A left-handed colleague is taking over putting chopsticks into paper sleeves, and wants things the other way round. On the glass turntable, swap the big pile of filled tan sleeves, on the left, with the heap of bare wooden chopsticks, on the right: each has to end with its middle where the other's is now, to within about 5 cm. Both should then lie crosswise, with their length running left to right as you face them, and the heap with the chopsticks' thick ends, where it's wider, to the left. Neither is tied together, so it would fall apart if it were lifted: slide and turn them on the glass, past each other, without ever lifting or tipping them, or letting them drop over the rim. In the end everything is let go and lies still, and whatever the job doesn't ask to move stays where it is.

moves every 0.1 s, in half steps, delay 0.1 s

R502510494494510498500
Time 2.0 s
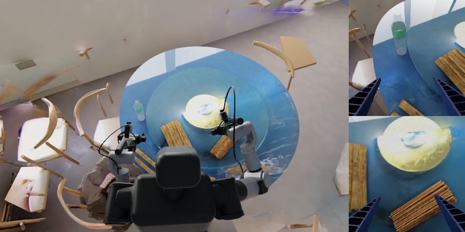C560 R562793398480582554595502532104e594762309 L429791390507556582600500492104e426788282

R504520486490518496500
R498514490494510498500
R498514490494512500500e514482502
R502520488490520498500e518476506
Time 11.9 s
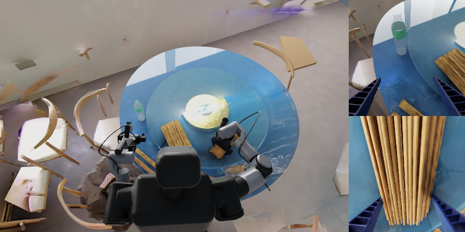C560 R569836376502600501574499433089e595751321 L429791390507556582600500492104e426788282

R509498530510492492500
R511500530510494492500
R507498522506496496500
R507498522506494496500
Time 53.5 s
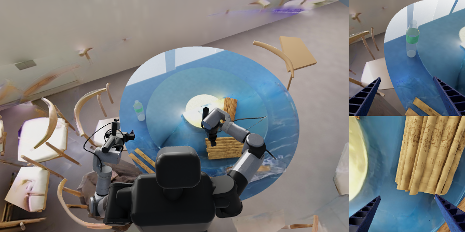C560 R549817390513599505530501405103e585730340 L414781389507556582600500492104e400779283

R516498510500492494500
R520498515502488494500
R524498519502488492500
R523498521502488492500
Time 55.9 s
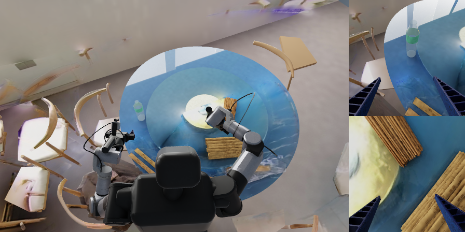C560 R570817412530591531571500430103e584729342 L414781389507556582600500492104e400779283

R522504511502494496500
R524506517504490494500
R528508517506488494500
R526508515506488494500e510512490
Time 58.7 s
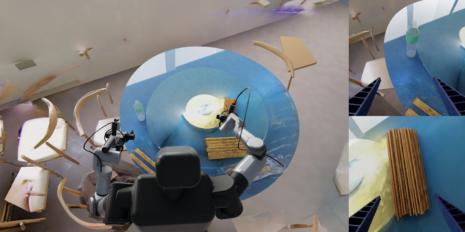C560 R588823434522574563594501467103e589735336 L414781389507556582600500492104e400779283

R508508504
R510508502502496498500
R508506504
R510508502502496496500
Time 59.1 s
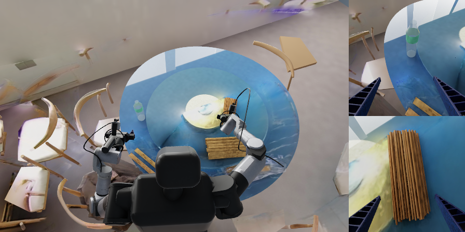C560 R589824435520573565595501470103e589736336 L414781389507556582600500492104e400779283

R508506504
R506508500
R506504498
R504502498
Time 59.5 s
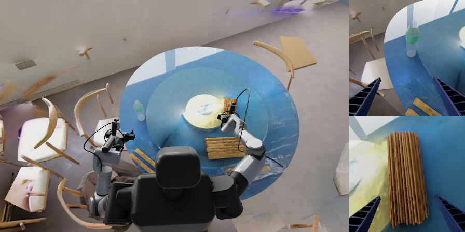C560 R590824436520572567596500471103e589737336 L414781389507556582600500492104e400779283

R502502498
R502502498
R502502498
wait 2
R502510502500496500500
R500516506500494500500
R502520506500494500500
R500516506
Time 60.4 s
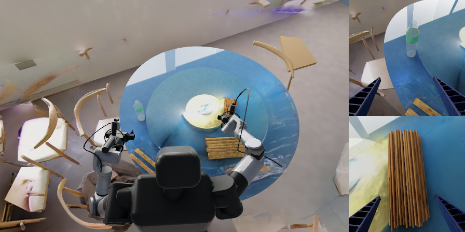C560 R590826437518572567597500474103e588738336 L414781389507556582600500492104e400779283

R502514504500498500500
R500512502
R502514500
R500514500
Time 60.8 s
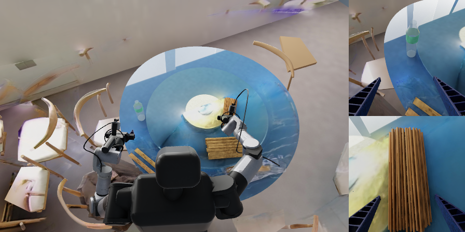C560 R590829438517572568597500476103e586740337 L414781389507556582600500492104e400779283

R500512500
R502510500
R500512498
R500512498
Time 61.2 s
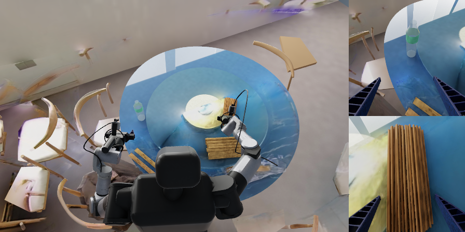C560 R590831438517572568597500476103e585742337 L414781389507556582600500492104e400779283

R500510500500498500500
R500508500
R500508498
R500510498
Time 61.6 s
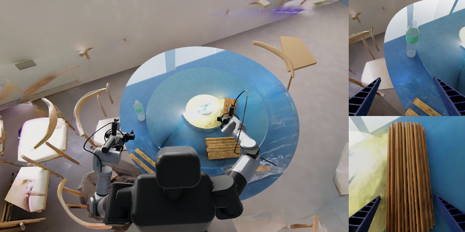C560 R590833438516572568597500477103e584743337 L414781389507556582600500492104e400779283

R502510500
R500510500
R500510498
R500508498500500500495
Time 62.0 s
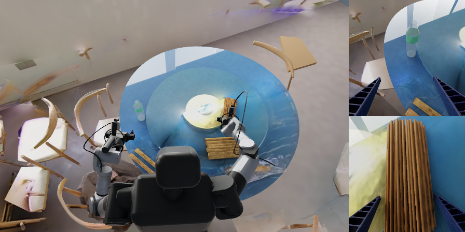C560 R590834438516572568597500477103e583744338 L414781389507556582600500492104e400779283

R502504500500500500495
R500502500500500500492
R500500500500500500492
R498500500500500500492
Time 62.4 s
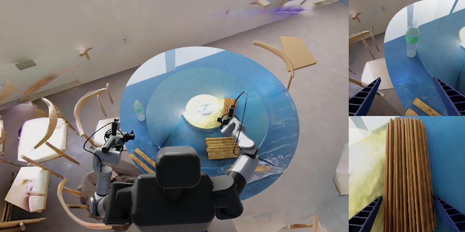C560 R591835438517572568597500477095e582744338 L414781389507556582600500492104e400779283

R498500500500500500492
R498500500500500500492
R498500500500500500492
R498500500500500500495
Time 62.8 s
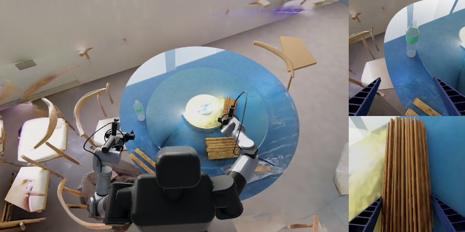C560 R591835438517572568597500476089e582744338 L414781389507556582600500492104e400779283

R486500502500498500495
R476500501500496500506
R468502503
R466500503500496500500
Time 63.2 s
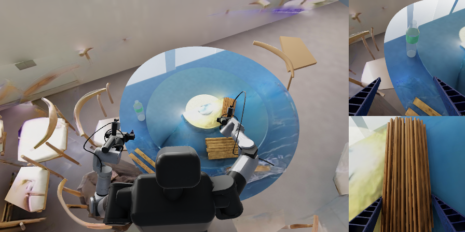C560 R588835438516572568597499478089e582744338 L414781389507556582600500492104e400779283

R464500503500494502500
R472500503
R474500503500496500500
R468500501500494500500
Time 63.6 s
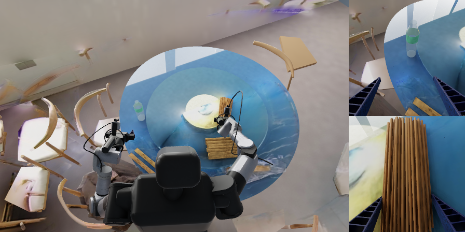C560 R583835439514572568598499480089e581744338 L414781389507556582600500492104e400779283

R464500501500494500500
R468500501500494500500
R474500501
R474500501500496502500
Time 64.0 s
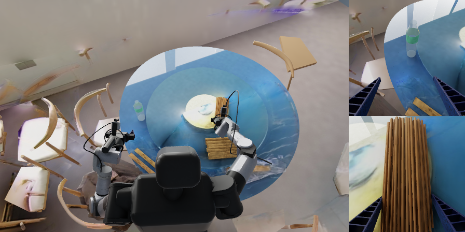C560 R577835439512572569599499484089e580745339 L414781389507556582600500492104e400779283

R470500501500494502500
R466500501500492500500
R466500501500492500500
R476500499
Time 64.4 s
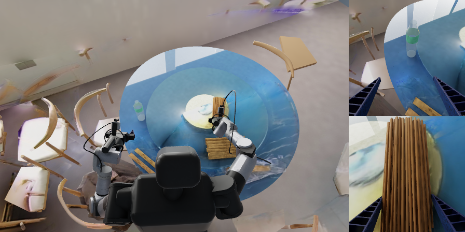C560 R571835439508572569599500488089e580745339 L414781389507556582600500492104e400779283

R476500499500494500500
R472500499500492500500
R466500499500492500500
R466500499500492500500
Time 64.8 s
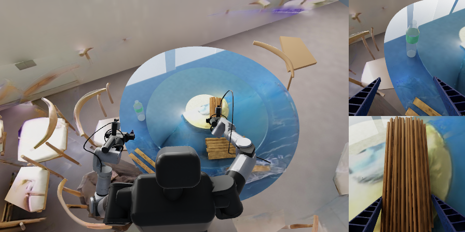C560 R566835439506572569600500492089e579745340 L414781389507556582600500492104e400779283

R474500499498494500500
R476500497498492500500
R472500497500492500500e500508496
R468500495500490500500e500508496
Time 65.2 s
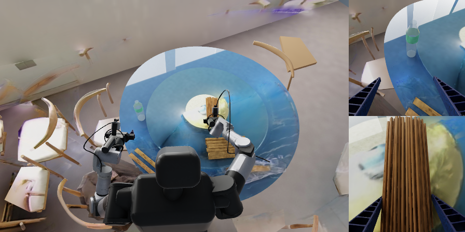C560 R561835439502572569600499498089e578745340 L414781389507556582600500492104e400779283

R468500495498492502500
R478500497498494502500
R476500497498492500500
R472500495498490500500
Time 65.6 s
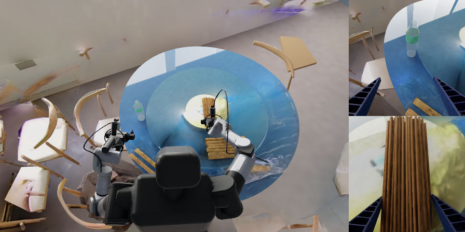C560 R556835438498573568600500503089e578745340 L414781389507556582600500492104e400779283

R466500493498488500500
R466500493500488500500
R474500495500492500500
R476500495498492500500
